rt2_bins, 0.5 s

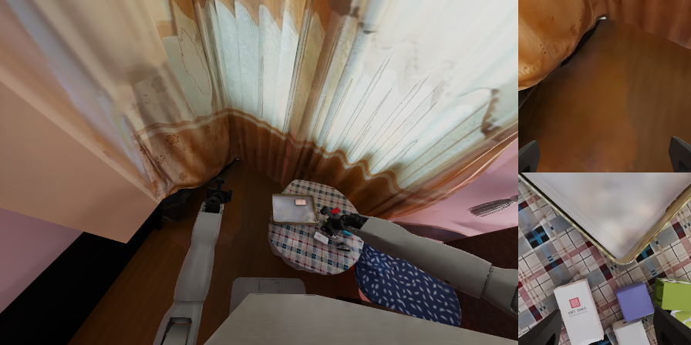R 430 -315 117, 26 24 -93, 67 -74 0, 64. L 588 289 218, 76 7 -65, -5 -99 -17, 89. Base. Camera 162 60 966, 60 1 -80, 1 -100 0

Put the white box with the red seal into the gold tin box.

0 87 108 125 126 128 171 71 128 128 128 128 128 128 1 128 128 128
